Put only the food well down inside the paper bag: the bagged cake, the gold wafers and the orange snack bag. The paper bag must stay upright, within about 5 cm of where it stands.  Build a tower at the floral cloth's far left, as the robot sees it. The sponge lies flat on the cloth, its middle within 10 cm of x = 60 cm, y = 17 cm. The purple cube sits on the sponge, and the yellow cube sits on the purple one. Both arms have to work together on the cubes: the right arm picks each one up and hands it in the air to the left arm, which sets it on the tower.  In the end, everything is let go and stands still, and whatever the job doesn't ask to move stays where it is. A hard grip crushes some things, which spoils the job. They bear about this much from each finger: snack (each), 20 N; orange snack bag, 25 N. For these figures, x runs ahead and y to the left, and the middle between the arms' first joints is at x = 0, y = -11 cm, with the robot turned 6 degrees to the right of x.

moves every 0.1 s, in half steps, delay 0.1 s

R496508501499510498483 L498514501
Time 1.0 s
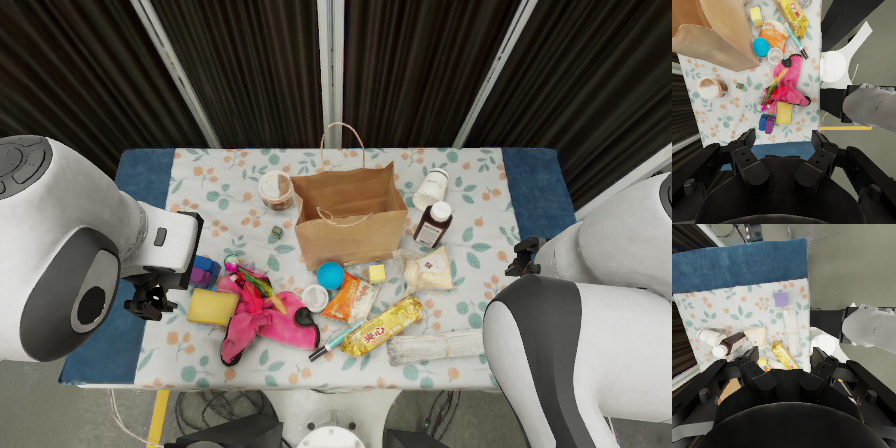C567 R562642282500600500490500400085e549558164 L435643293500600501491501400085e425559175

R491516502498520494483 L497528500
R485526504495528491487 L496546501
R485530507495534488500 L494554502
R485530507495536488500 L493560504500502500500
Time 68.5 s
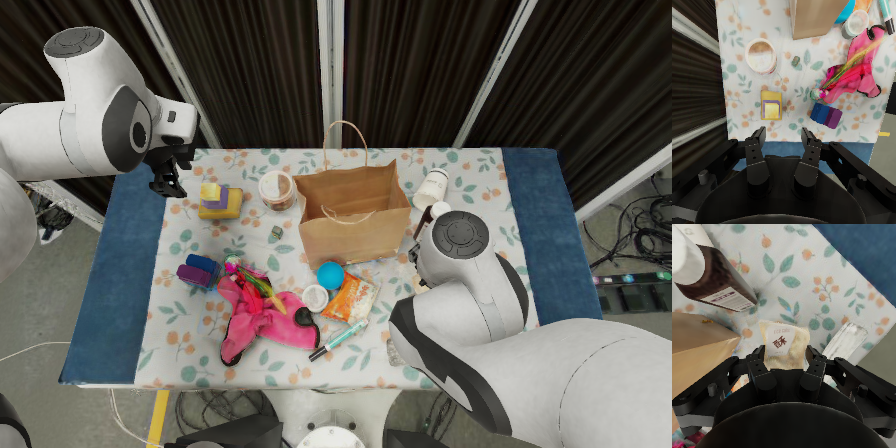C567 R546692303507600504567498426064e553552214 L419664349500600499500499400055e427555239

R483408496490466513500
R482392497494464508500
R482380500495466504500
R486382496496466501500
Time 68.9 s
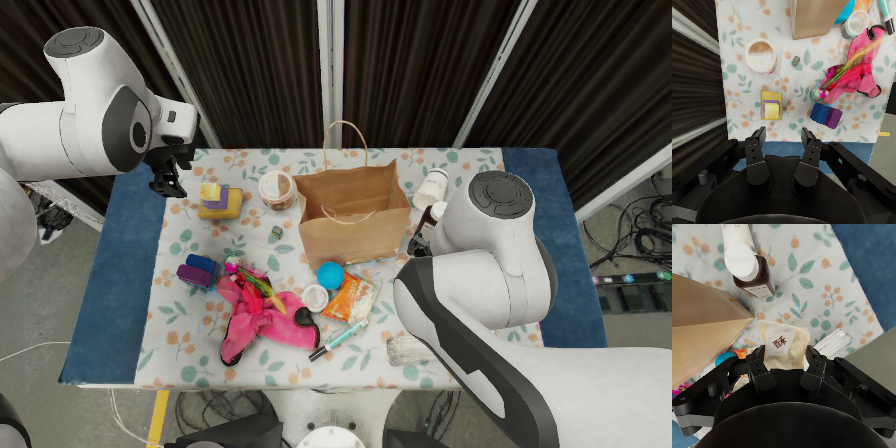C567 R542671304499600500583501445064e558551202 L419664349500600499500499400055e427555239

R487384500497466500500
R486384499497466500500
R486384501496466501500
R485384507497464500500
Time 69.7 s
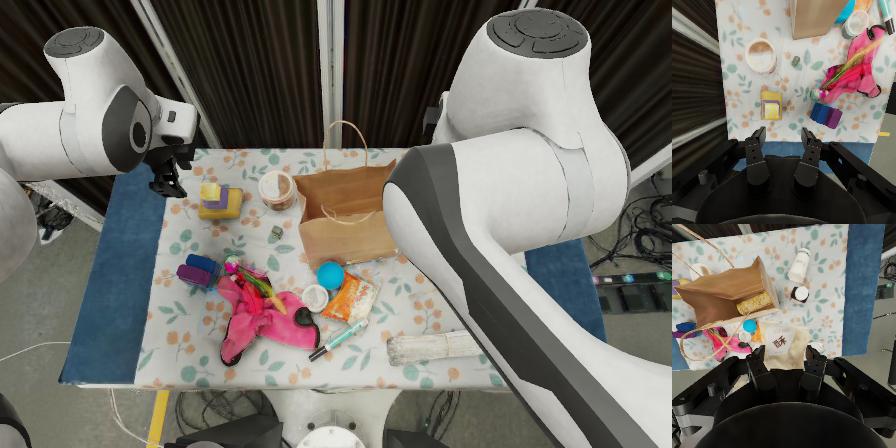C567 R532632316500600496600500493064e559551200 L419664349500600499500499400055e427555239

R469496557497484500500
R480492535498490501500
R473494533498490501500
R461498535500486500500
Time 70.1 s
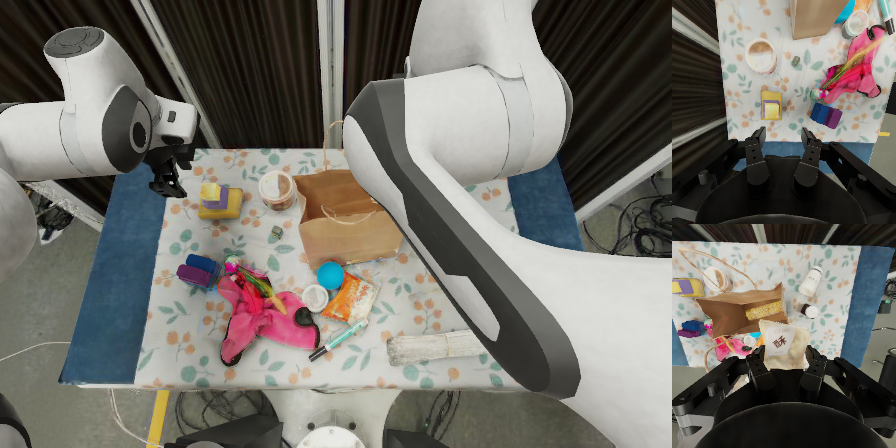C567 R526632326500600496600500502064e551552213 L419664349500600499500499400055e427555239

R447502549500486500500
R464500535500490500500
R464500519501492502500
R459498507501494502500
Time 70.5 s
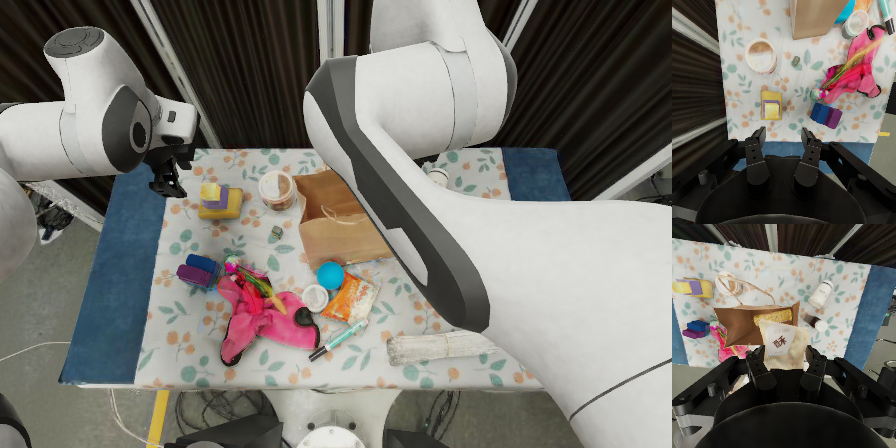C567 R518633334500600497600500510064e546554221 L419664349500600499500499400055e427555239

R449502511503494500500
R462506513502494499500
R475500510
R480496504501498502500
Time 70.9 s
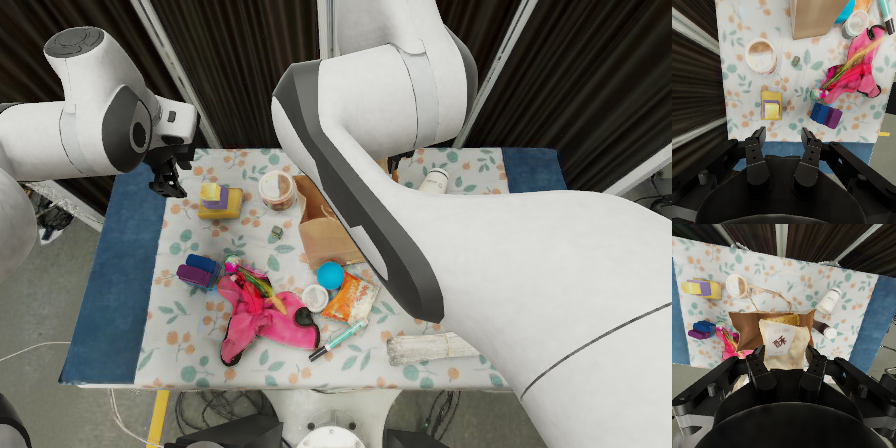C567 R509635336501600498599500513064e543555223 L419664349500600499500499400055e427555239

R480498501
R484500500501498502500
R487500500
R487498500502496499500
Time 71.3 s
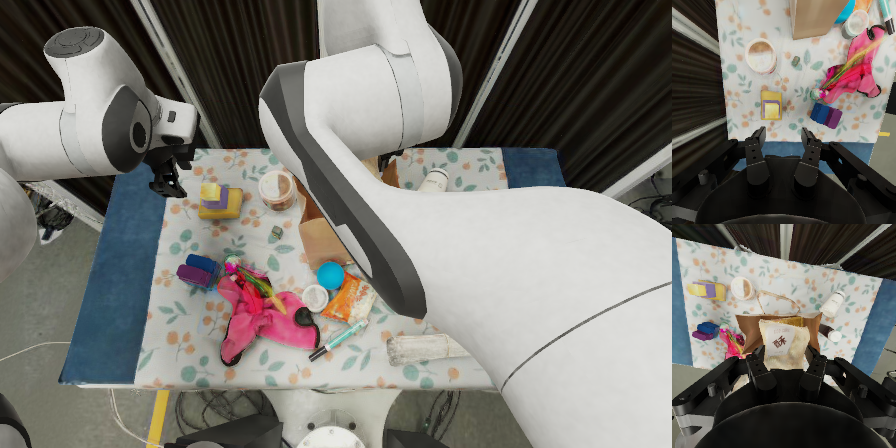C567 R505635337500600499599500514064e542555224 L419664349500600499500499400055e427555239

R486498499
R487498500
R494496499
R500494500
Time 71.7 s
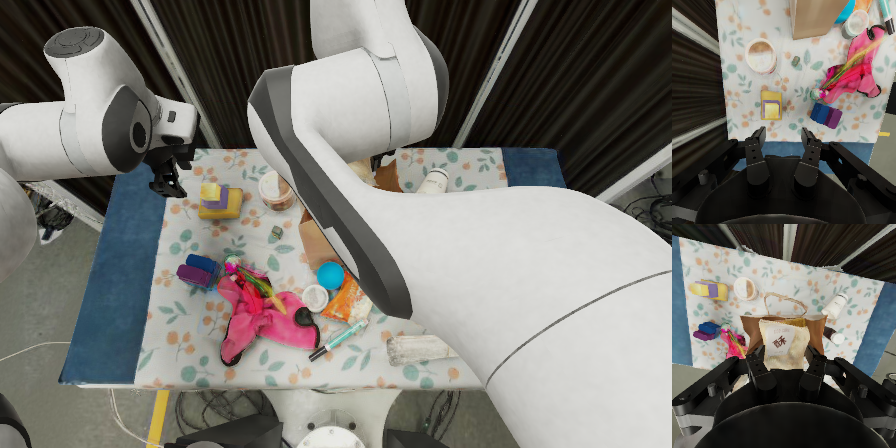C567 R503636338501600500599499516064e541555225 L419664349500600499500499400055e427555239

R502494496
R502496496
R502496496
R502496496
R502496496
R500496497
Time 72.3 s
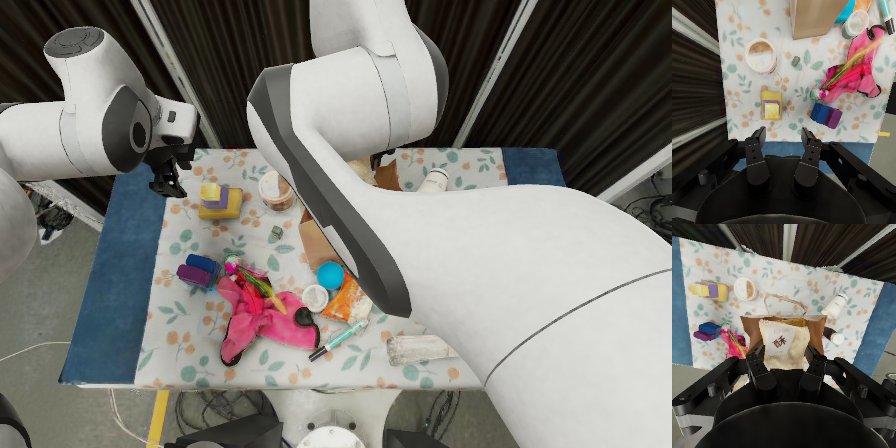C567 R503635338501600500599500516064e541556225 L419664349500600499500499400055e427555239

hold
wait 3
R497528500
R496554501501498502500
R495576504
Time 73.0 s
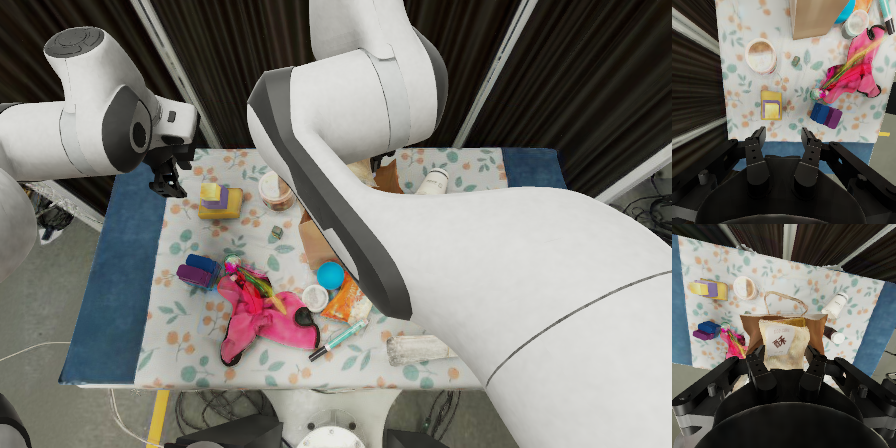C567 R503640337501600500599499516064e541556225 L419664349500600499500499400055e427555239

R497574505
R497566503
R498568501
R498572501
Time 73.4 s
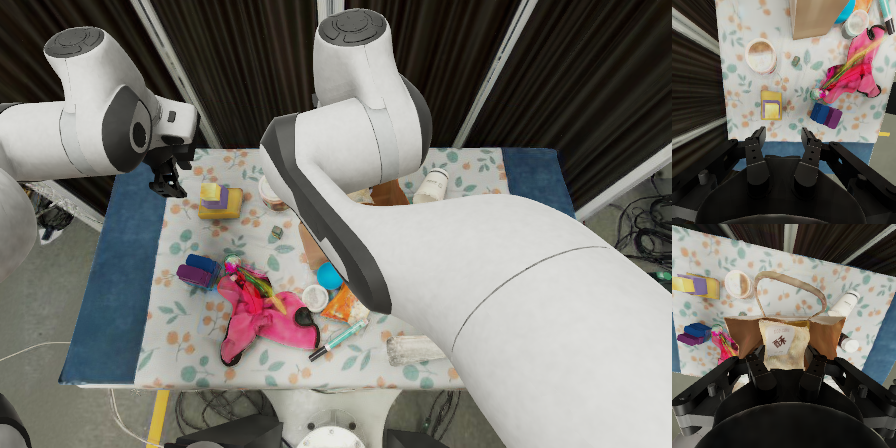C567 R503655337501600500599499516064e539557228 L419664349500600499500499400055e427555239

R498572501
R497570503
R498570501
R498570501
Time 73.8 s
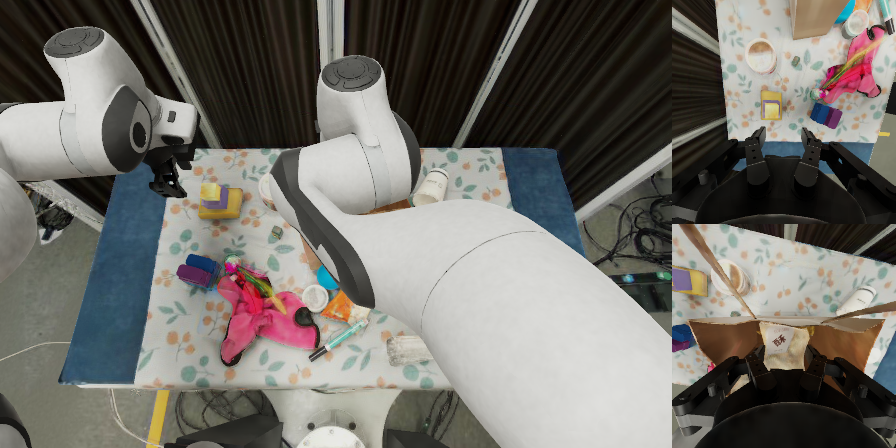C567 R503670337501600500599499516064e537560233 L419664349500600499500499400055e427555239

R498564501
R497552503
R498538504
R500520503
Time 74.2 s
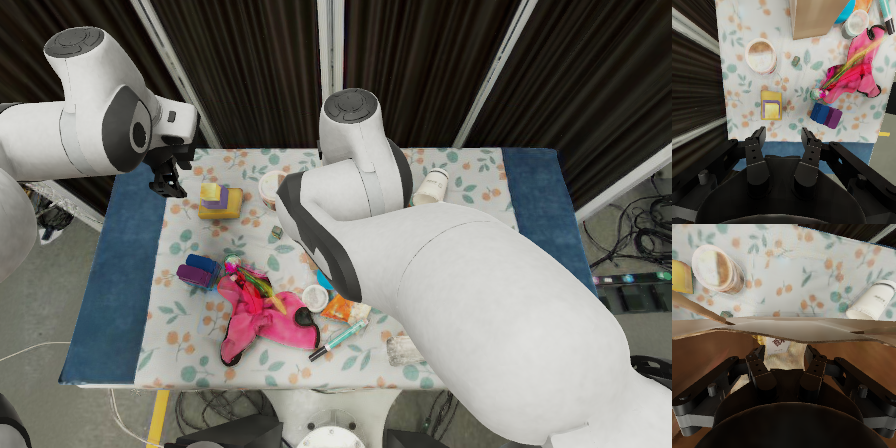C567 R503681337501600500599499516064e534562236 L419664349500600499500499400055e427555239

R500518500
R499520498
R500524500
R500516503
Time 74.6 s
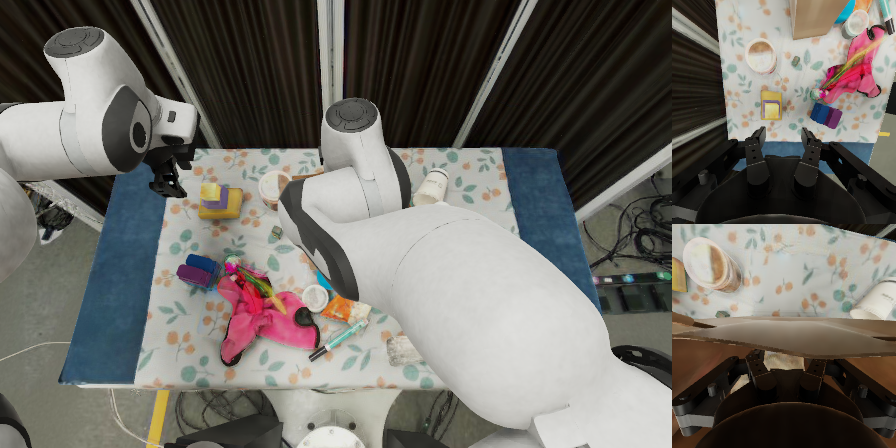C567 R503685336501600500599500516064e534563238 L419664349500600499500499400055e427555239

R498510504
R498510501
R498516501
R500518500
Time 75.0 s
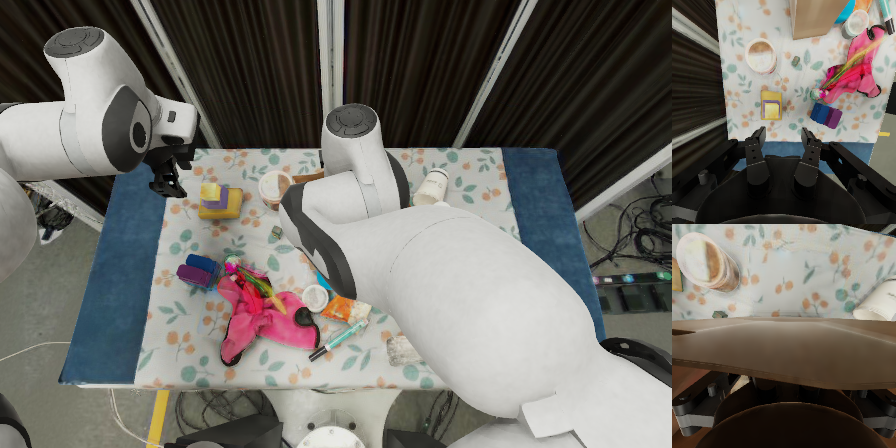C567 R503688336500600500599500516064e533564239 L419664349500600499500499400055e427555239

R498514501
R498506501500500500521
R500502503500500500521
R500500503500500500518
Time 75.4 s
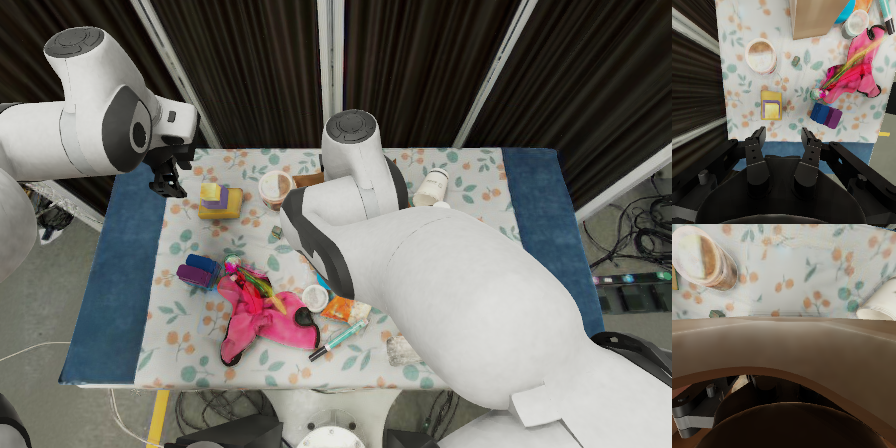C567 R503689336500600500599500517076e533565240 L419664349500600499500499400055e427555239

R500500503500500500509
hold
hold
hold
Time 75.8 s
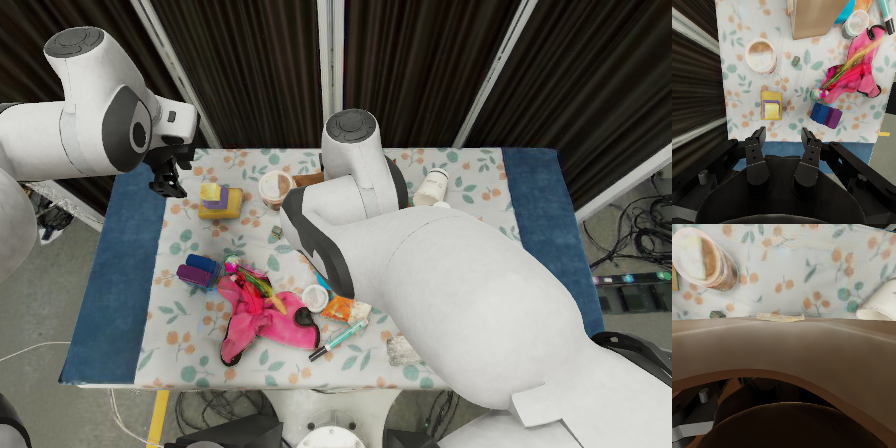C567 R502689337500600500599500517085e533564239 L419664349500600499500499400055e427555239

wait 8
R500470500
R500440500
R502402499
R502388496
R503388497
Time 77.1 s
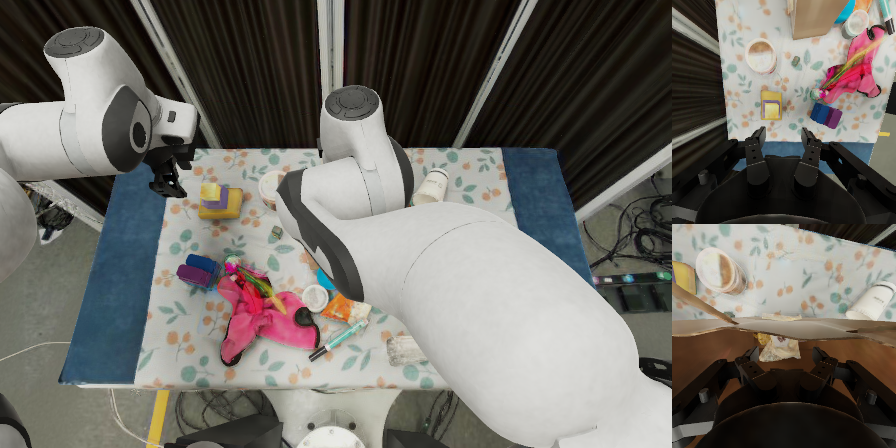C567 R502672337500600500599500517085e536560234 L419664349500600499500499400055e427555239

R503388497
R502390499
R503388500
R502390493500504500500
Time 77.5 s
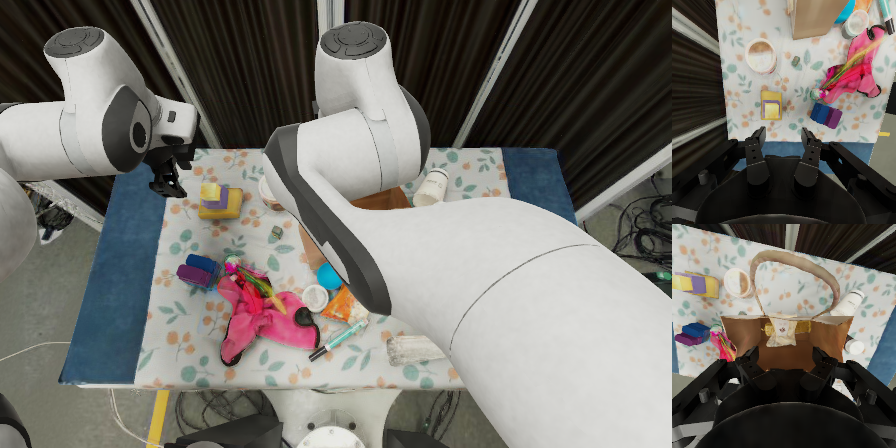C567 R502649337500600500599500517085e541556226 L419664349500600499500499400055e427555239

R503390485502506499500
R503408456503518497473
R502424433505530496473
R502464421507532496477
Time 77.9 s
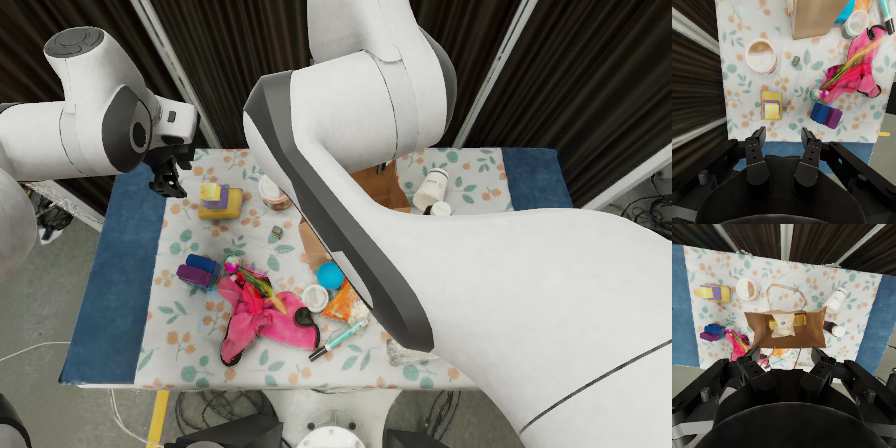C567 R502628330500600502600500504071e546553217 L419664349500600499500499400055e427555239

R502488423509532498486
R502508446506524498500
R502506449506522498500
R501500442509528498500
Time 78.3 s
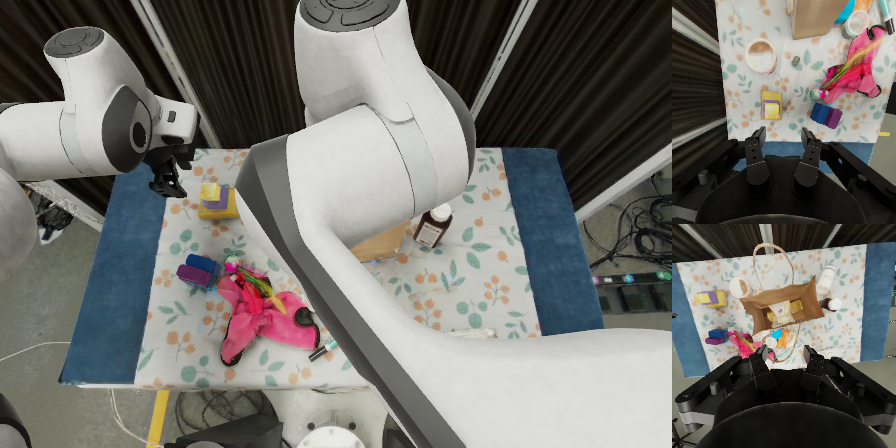C567 R502627317502600505599499484057e552551204 L419664349500600499500499400055e427555239

R501498445509524498500
R503506443509524498500
R503516443506528498500
R502516446506522498500
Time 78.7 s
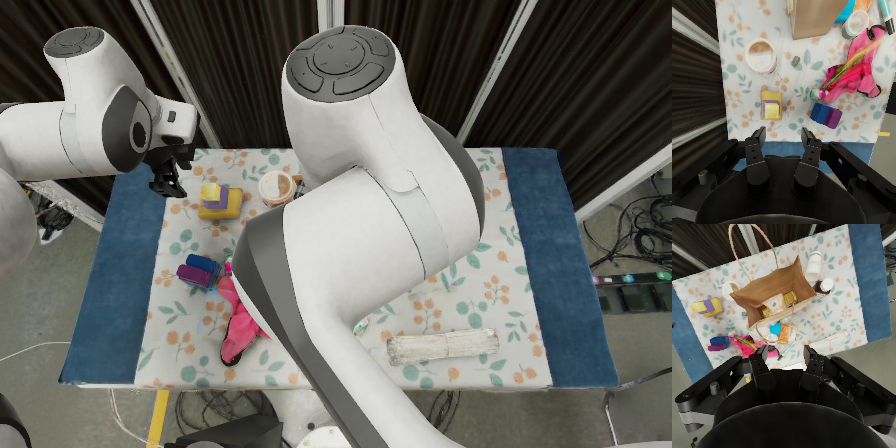C567 R502628305504600508594499465057e557550195 L419664349500600499500499400055e427555239

R501530457506518498500
R504550471506518498500
R503572466506516498500
R502540477506508501500
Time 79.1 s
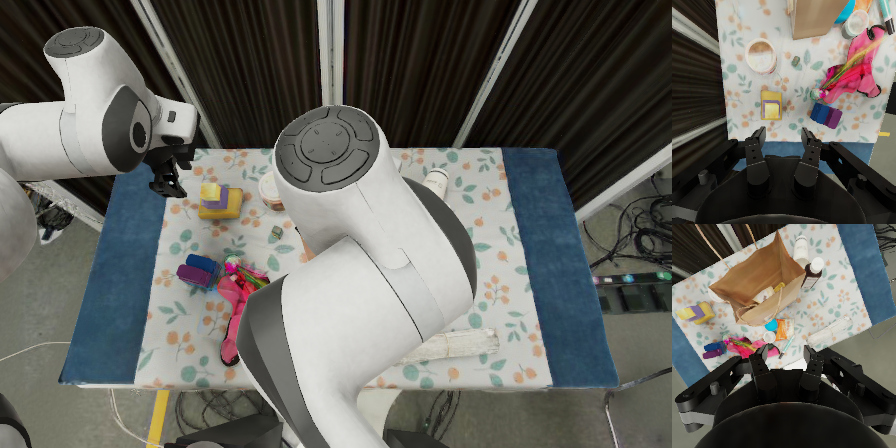C567 R501638296507599510588499453057e559551190 L419664349500600499500499400055e427555239

R504536492504504499500
R505552503
R500580500
R500554500
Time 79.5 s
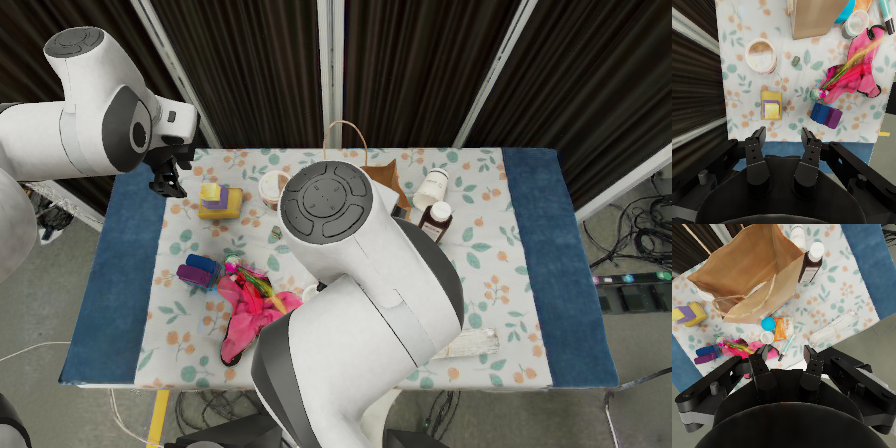C567 R502649295507599511588499452057e558551190 L419664349500600499500499400055e427555239

R503542503
R503552503
R501578502
R500556503
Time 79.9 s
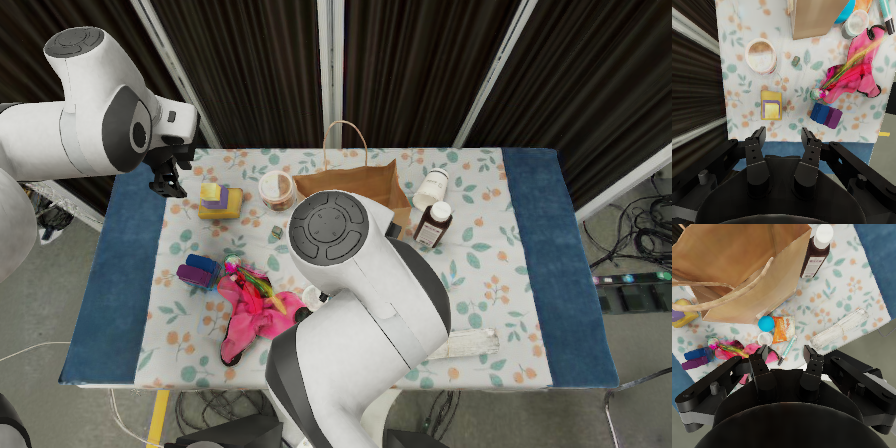C567 R502660294507599511588499452057e556550194 L419664349500600499500499400055e427555239

R503544503
R504552502
R503578500
R500556503
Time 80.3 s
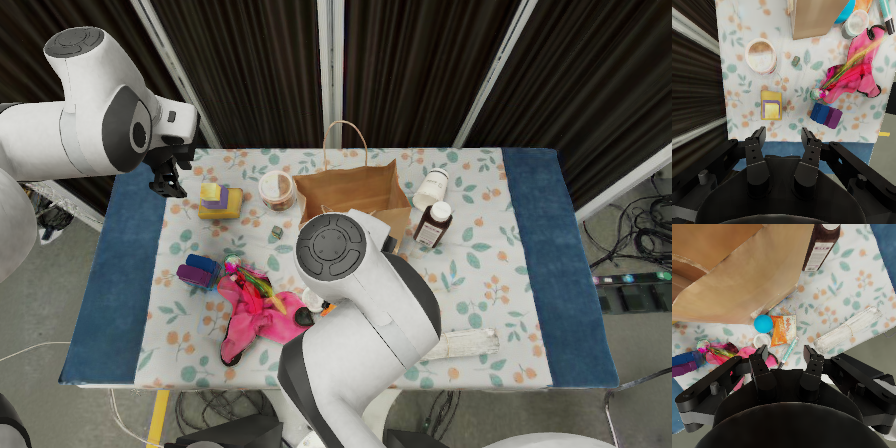C567 R502672294507599511588499452057e552550200 L419664349500600499500499400055e427555239

R499544506
R501550504
R501578502
R501556502
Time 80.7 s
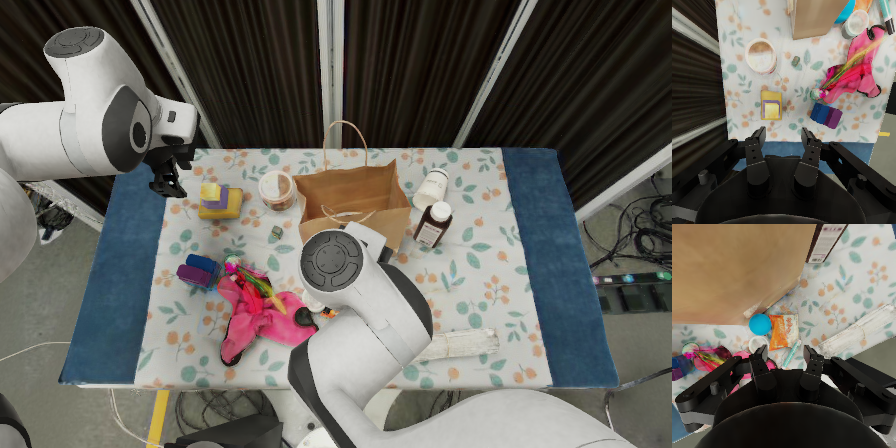C567 R502684295507599511588499452057e548551207 L419664349500600499500499400055e427555239

R500540503
R500536500
R500552500
R500546503
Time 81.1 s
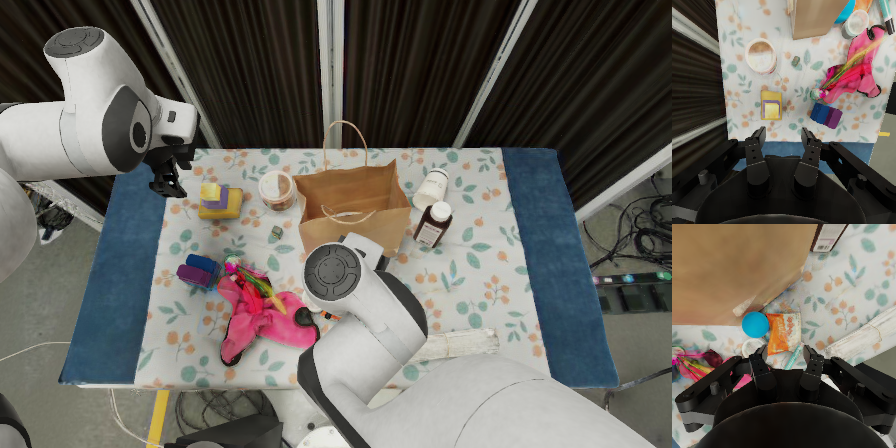C567 R502693295507599511588499452057e544553215 L419664349500600499500499400055e427555239

R500528503
R498512501
R500512500
R500514500
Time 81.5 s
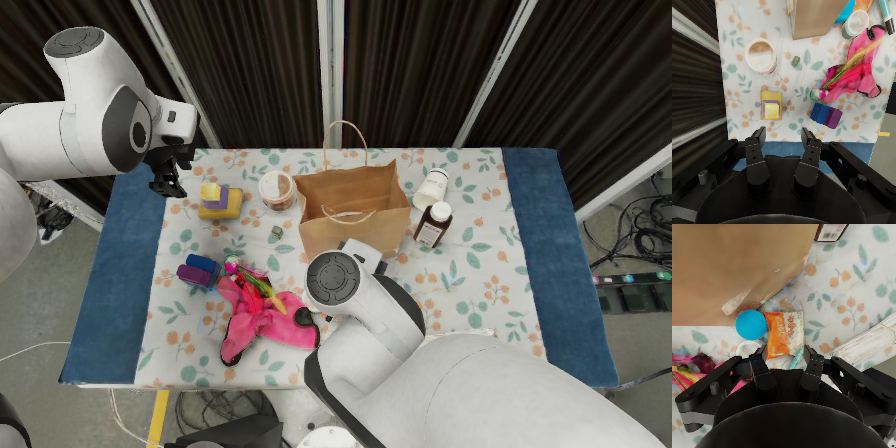C567 R502697295507599512588499452057e541554220 L419664349500600499500499400055e427555239

R500518500
R500518500
R500514503
R500514503
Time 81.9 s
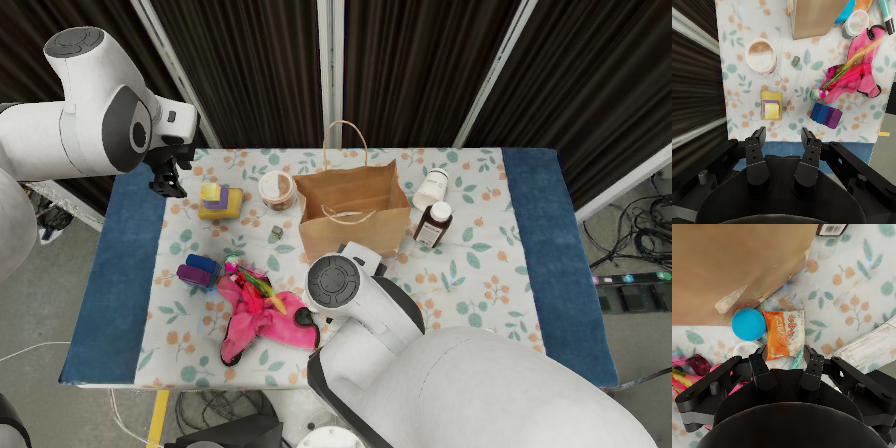C567 R502701295507599512588499452057e540555223 L419664349500600499500499400055e427555239

R498512501
R500506500
hold
hold
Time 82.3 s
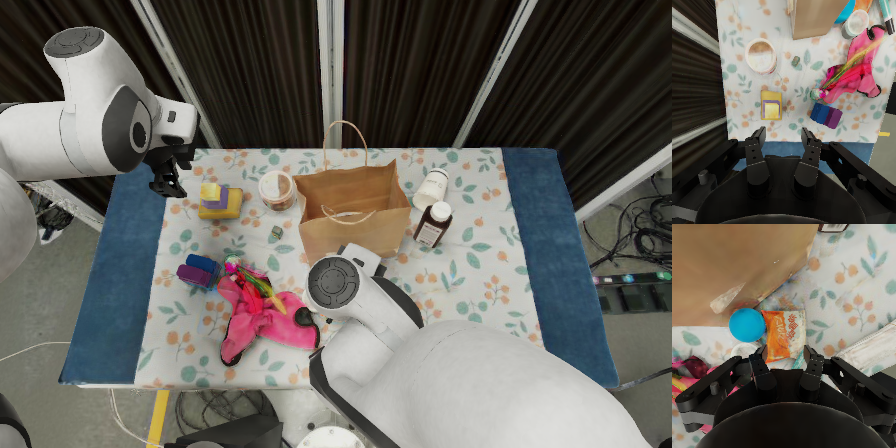C567 R502702295507599512588499452057e539556224 L419664349500600499500499400055e427555239

hold
hold
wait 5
R501518504
R505536509
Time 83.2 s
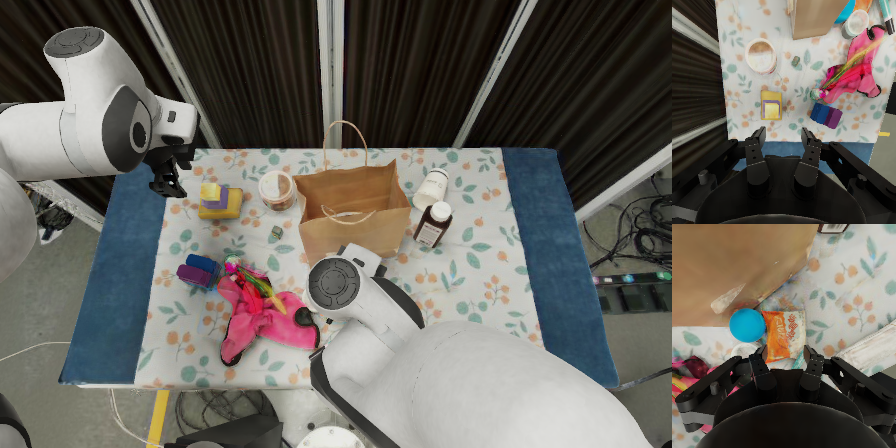C567 R502703295507599512588500452057e539556226 L419664349500600499500499400055e427555239

R505544509
R501534507
R497518503
R497516503
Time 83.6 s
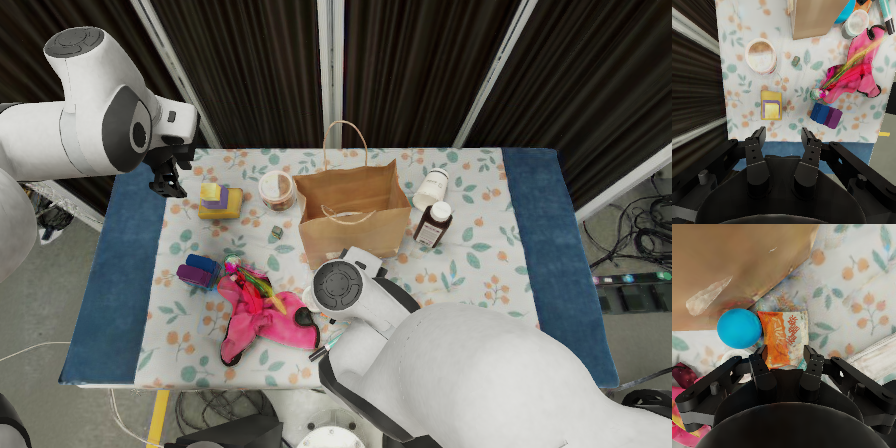C567 R503710296507599512588500452057e536559231 L419664349500600499500499400055e427555239

R500514503500500500490
R501508504500500500490
R500500503500500500494
hold
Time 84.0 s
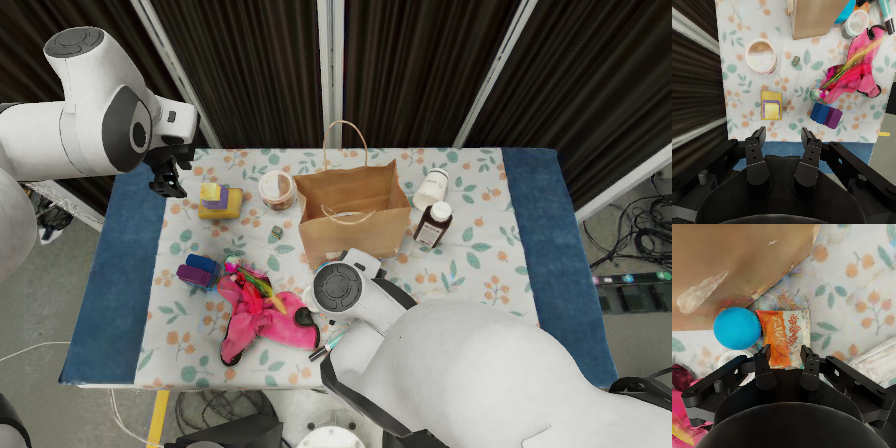C567 R503711296507599512588500452047e536560232 L419664349500600499500499400055e427555239

hold
hold
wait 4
R508500506500512500500
R517500512500522500500
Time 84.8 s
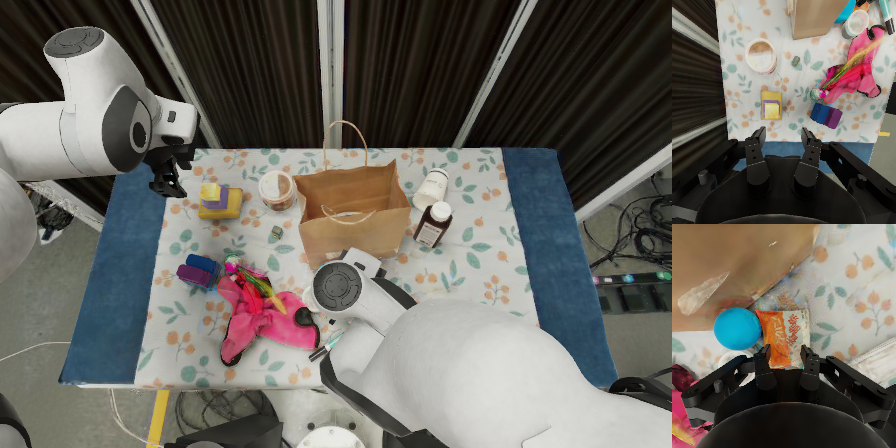C567 R503711297507599512586500449048e536560233 L419664349500600499500499400055e427555239

R526502515500528500500
R528502516500530500500
R527502511500534500500
R525502508500538500500
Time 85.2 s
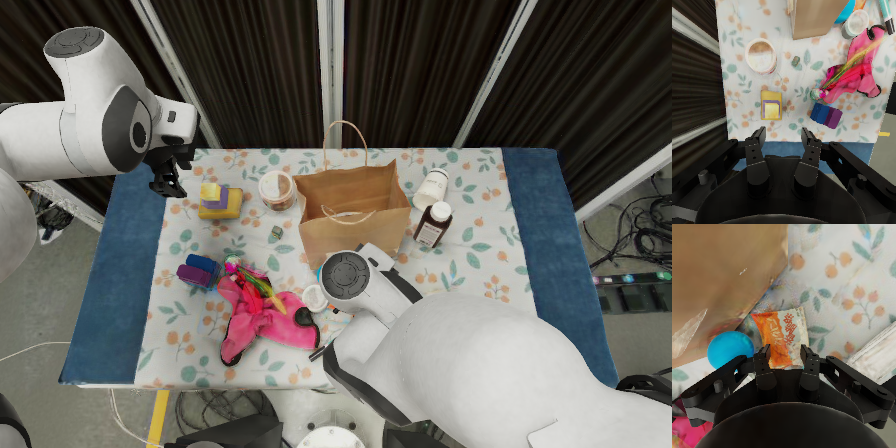C567 R509711300510599510572500431048e536560233 L419664349500600499500499400055e427555239

R520502502500538500500
R518502500499538498500
R520502499499538498500
R521500501500538500500
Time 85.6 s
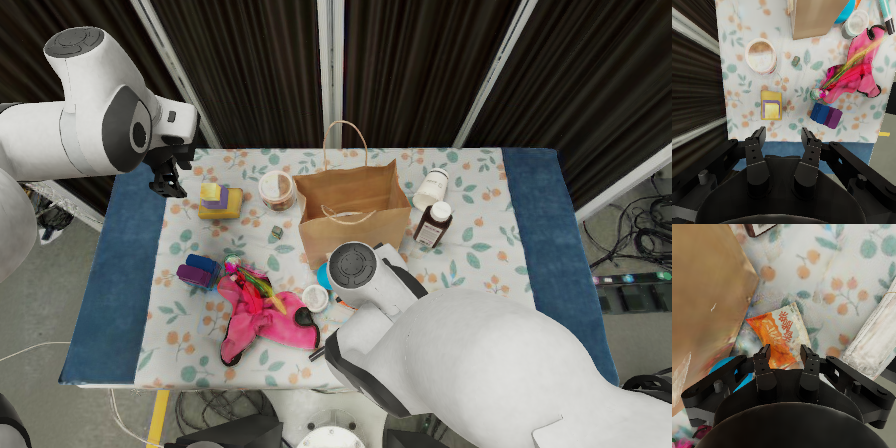C567 R513711300512599506549500413048e536560233 L419664349500600499500499400055e427555239

R524500501500538500500
R526500500500538500500
R534500498500536500500
R539500497500532500500
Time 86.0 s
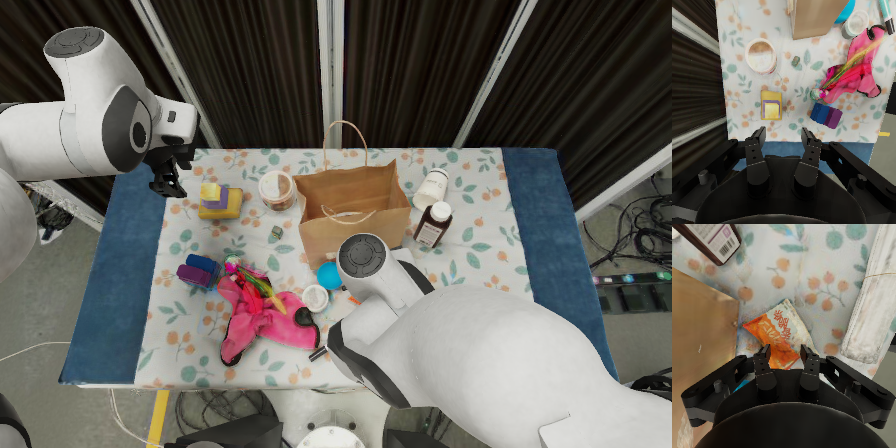C567 R518711301513599503523500403048e537560233 L419664349500600499500499400055e427555239

R533500496500522500500
R526498497500516500500
R520500496500514500500
R519500495500510500500
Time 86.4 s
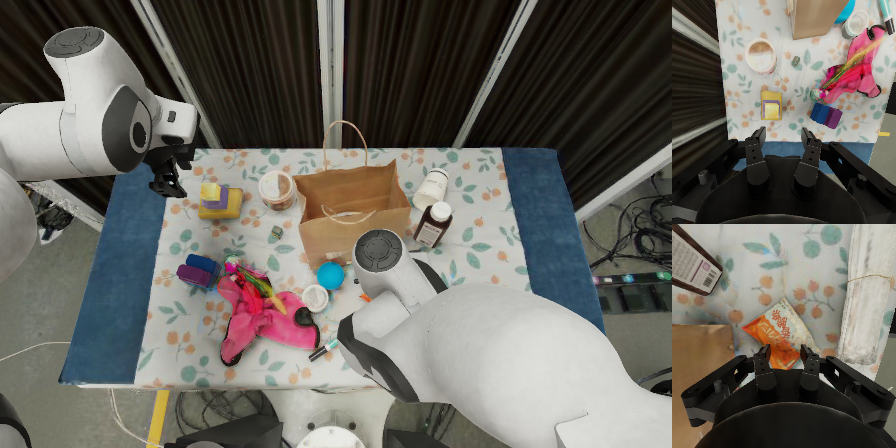C567 R524711300514599501509500400048e538559233 L419664349500600499500499400055e427555239

R510496497501504492537
R503494497500502482537
R500490500501500470534
R499490506503500466525
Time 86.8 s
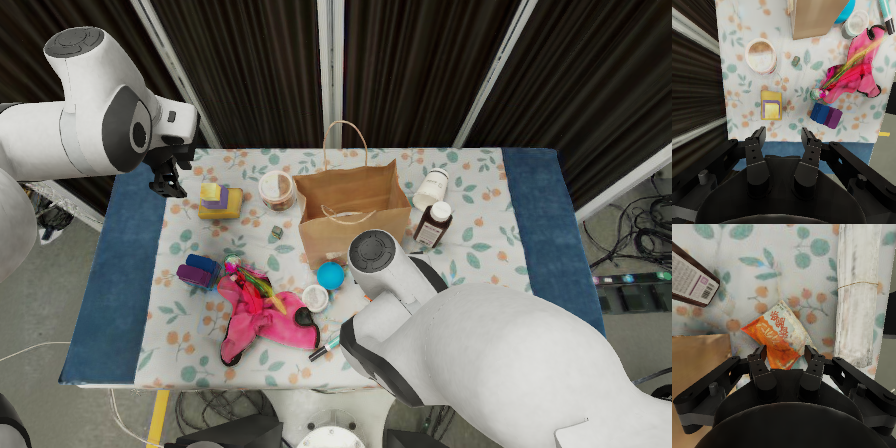C567 R526710300525597501507499400069e536560233 L419664349500600499500499400055e427555239

R501496507505502462515
R499502508504502463506
R498504510504500463500
R499502511504502463500
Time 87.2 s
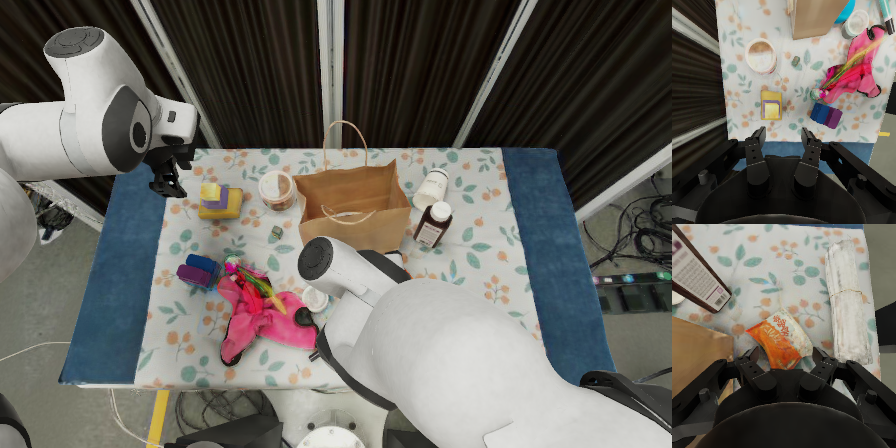C567 R525710301549587502506499400085e528563234 L419664349500600499500499400055e427555239

R498500510505502465500
R495500509503500466500
R498500507502500475500
R499500506502502483500
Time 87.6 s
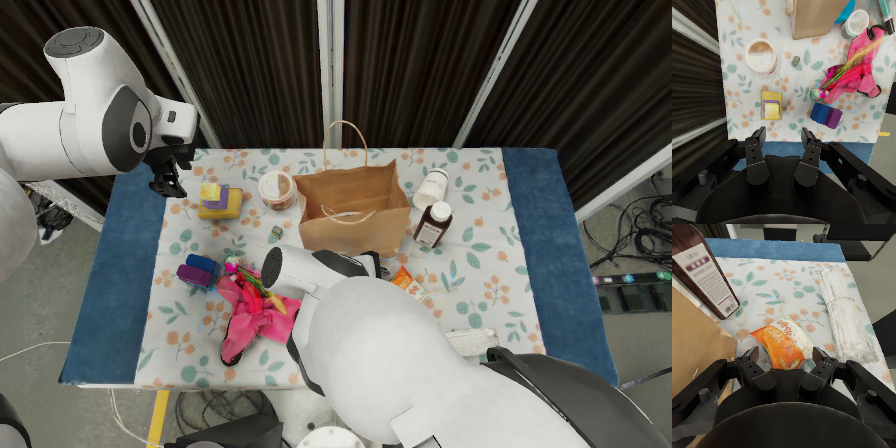C567 R525710302569573503506499400085e519568237 L419664349500600499500499400055e427555239

R502500506502500493500
hold
hold
hold
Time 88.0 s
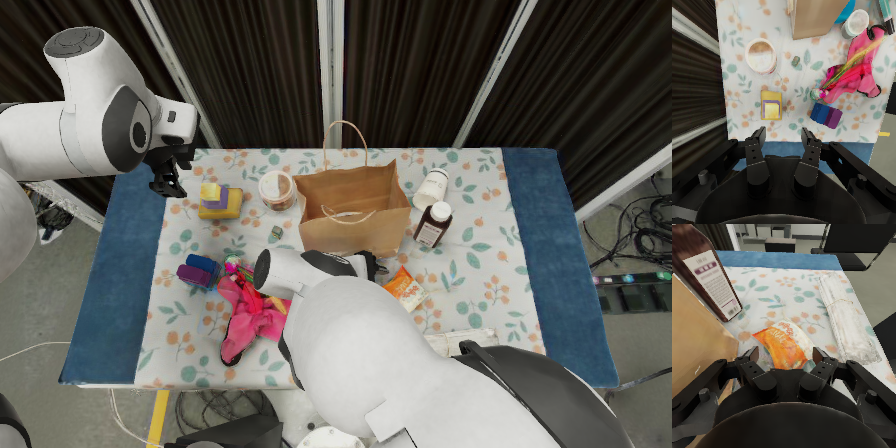C567 R525710302571571504505500400085e517570238 L419664349500600499500499400055e427555239

hold
R502500499500492500500
R500498497500482500500
R501496494500472500500
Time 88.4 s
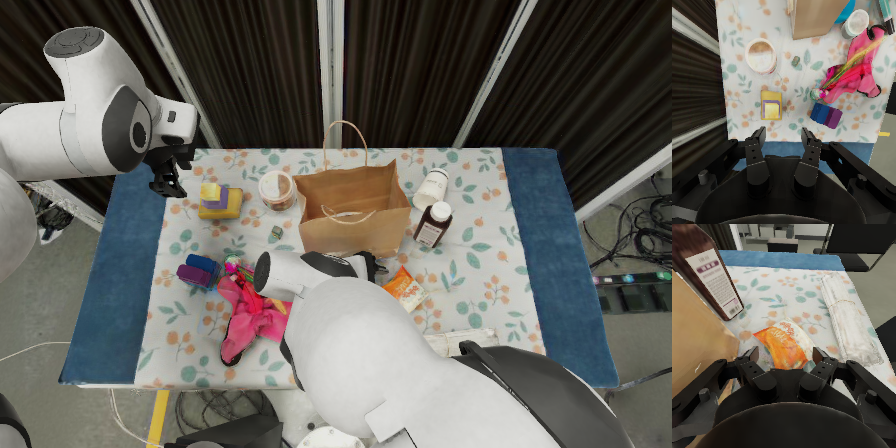C567 R525710302571570508512499401085e517569237 L419664349500600499500499400055e427555239

R502494493501468502500
R503496495501466502500
R505498496501466502500
R503496497502466499500
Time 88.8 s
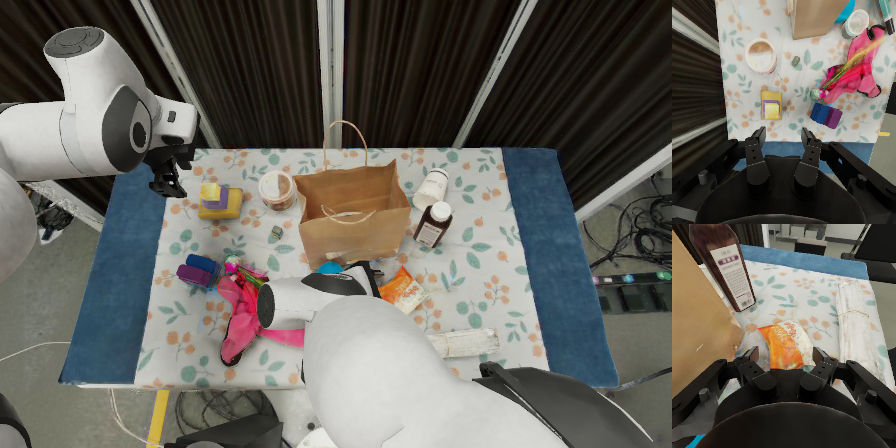C567 R525710301566571525536499407085e520566233 L419664349500600499500499400055e427555239

R502496496500466500500
R502496496501474502500
R503498497501480502500
R504506502502488499500
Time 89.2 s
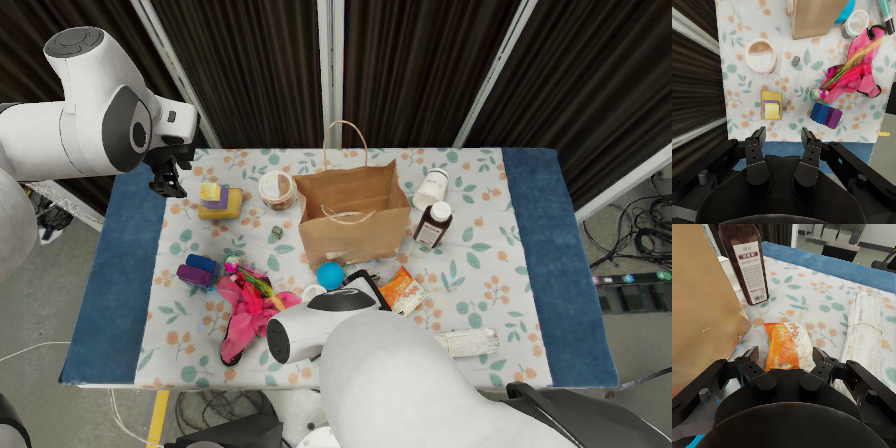C567 R525709301560571538554499416085e522564231 L419664349500600499500499400055e427555239

R504514502
R504518505
R504518507
R504514507
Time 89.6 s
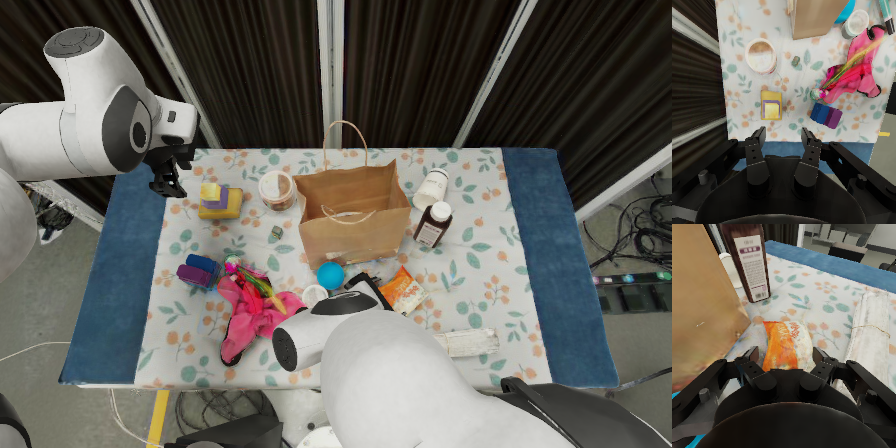C567 R526712301559570539555500417085e521565232 L419664349500600499500499400055e427555239

R504512505
R502512506
R502514506
R502510506
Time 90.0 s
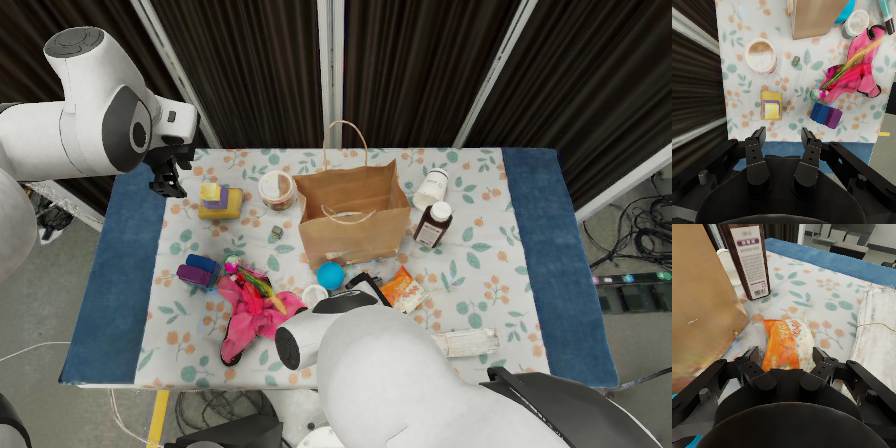C567 R527715301559570539555500417085e519566234 L419664349500600499500499400055e427555239

R501502504
R500498503
hold
hold
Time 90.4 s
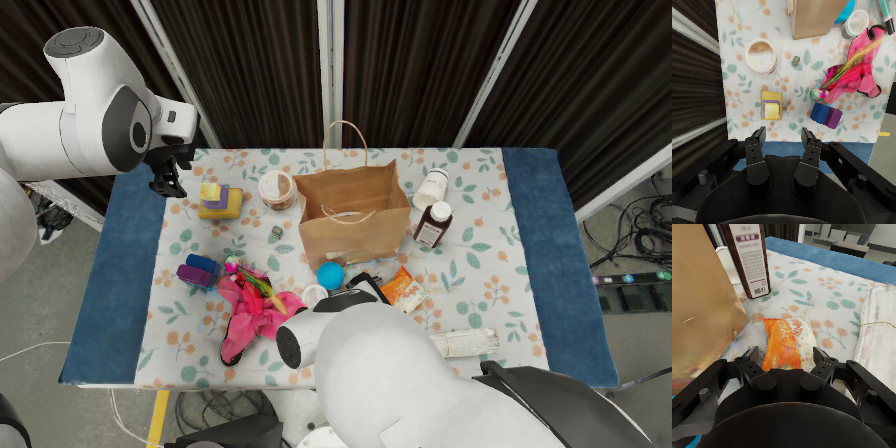C567 R527716302559570539555500417085e519567234 L419664349500600499500499400055e427555239

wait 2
R501500502
R498500501500498500487
R498500501500498500487
R500500500500500500491
R503502497
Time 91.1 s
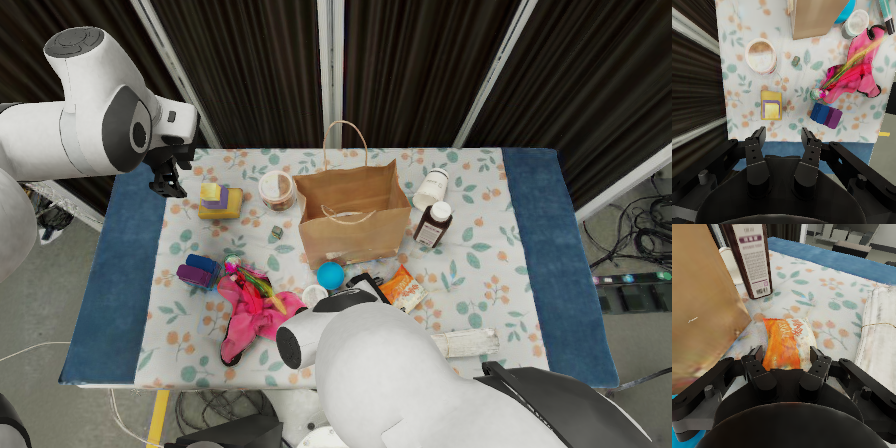C567 R526715302559570540556500417072e519567234 L419664349500600499500499400055e427555239

R503502497
hold
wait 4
R502478499495500509500
R499454498488500517500
